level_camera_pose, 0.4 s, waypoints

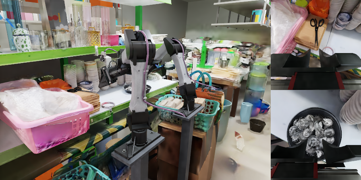R 31 381 1379, -68 72 14, 20 0 98, 59. L -191 267 969, -87 39 29, 33 3 94, 32. Camera 434, 0 29 96, 100 0 0
R508595595432572514520500598059 L452567492413539529533503594032

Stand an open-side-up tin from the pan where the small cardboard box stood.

R508595594432572513520501598058 L455565491413538530533502594032
